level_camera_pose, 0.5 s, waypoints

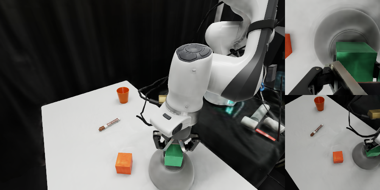R 95 440 292, 0 100 1, 100 0 -8, 49. Camera 554, -1 56 83, 100 2 0
R524610323500600501600500492049

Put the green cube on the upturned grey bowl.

R524612324500600501600500492009
